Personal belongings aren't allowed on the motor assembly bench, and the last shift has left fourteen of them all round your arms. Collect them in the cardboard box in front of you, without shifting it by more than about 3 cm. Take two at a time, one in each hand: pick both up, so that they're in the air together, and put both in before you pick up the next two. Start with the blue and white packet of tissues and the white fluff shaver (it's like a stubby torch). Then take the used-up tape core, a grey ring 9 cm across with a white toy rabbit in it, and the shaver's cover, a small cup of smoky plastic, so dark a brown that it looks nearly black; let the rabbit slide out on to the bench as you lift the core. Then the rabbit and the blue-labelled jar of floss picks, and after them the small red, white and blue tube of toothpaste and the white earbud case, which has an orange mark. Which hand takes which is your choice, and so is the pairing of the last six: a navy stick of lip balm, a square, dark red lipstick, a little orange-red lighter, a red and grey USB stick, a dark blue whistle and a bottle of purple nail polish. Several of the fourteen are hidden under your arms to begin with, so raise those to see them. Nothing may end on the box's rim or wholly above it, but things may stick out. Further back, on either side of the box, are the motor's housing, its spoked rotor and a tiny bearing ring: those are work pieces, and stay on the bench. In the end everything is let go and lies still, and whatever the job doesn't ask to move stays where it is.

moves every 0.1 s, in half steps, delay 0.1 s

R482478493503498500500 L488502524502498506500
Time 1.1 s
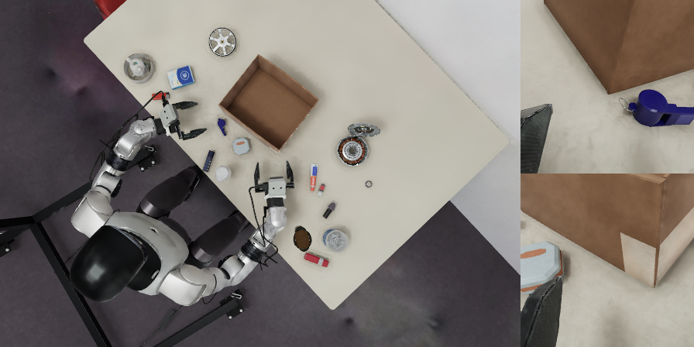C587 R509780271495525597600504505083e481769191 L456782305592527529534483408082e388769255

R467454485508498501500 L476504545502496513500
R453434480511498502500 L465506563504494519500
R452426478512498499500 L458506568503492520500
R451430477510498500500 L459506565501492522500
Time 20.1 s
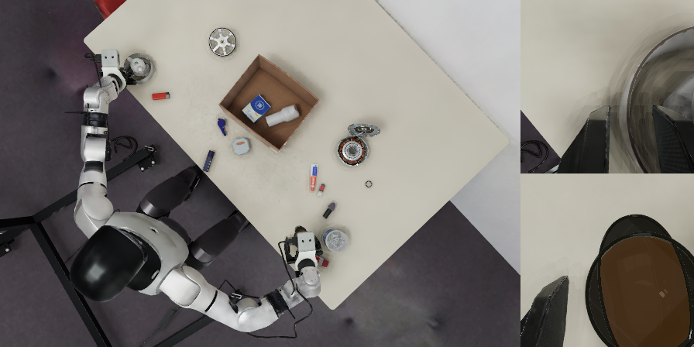C587 R530791215493578562600502509076e492745169 L394793346505578562600495499021e389748275

R510492497 L501496502
R510490497
R510490497
R511490494
R511490494
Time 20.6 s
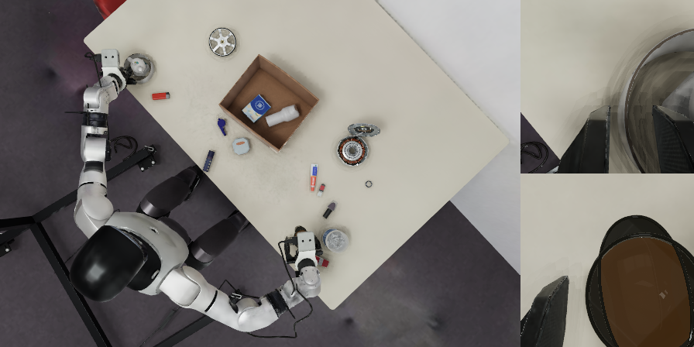C587 R530791215493578562600502509076e492745169 L395793346505578563600495499021e389748275

R511490494
R512490496
R512490496
R510492497
R509492498
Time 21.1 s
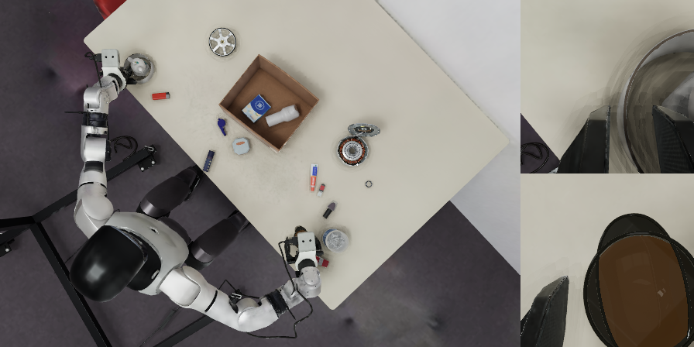C587 R530791214493578562600502509076e492745169 L395793346505578563600495499021e389748275

R508492497
R509490496502502496460 L496500501500498500479
R509490496503502498460 L491500502500498500479
R510490497503502498460 L491500502500500500491
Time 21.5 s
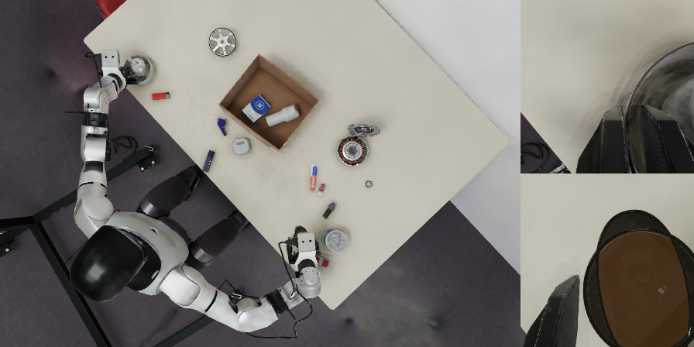C587 R530791214493578562600502509055e492745169 L395793346505578563600495499006e389748275

R510492497503502498460 L493500500500500500494
R509492498502502499460 L494500499500498500494
R507492500500502497460 L497500500500498500494
R501480504503502500490 L497470500
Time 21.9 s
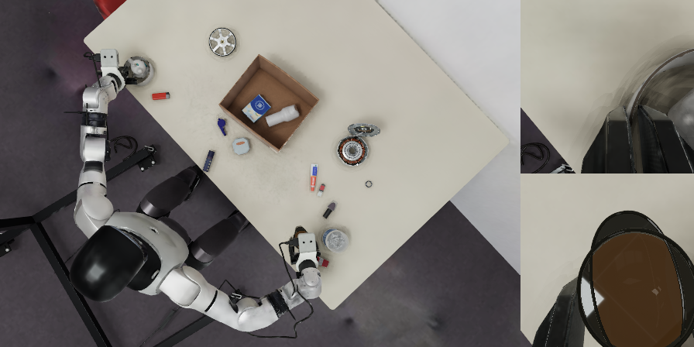C587 R531791214493577563600501509055e492745169 L393793346504578563600496499006e389747276

R496470511 L500440500497502500494
R498468511506502501490 L503446500
R500464517510504500490 L504440502
R500464520510504500490 L504436499
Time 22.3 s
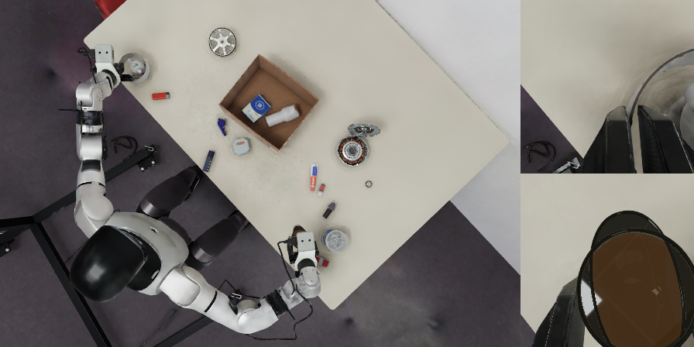C587 R529788215492577563600503510055e492744168 L393785346503579562600497498006e388744277

R497458522510504500490 L503416500
R495448534511506502490 L528426501506514501494
R495442544514508502490 L552436504508528507494
R496446548514508502490 L575454504509534508494
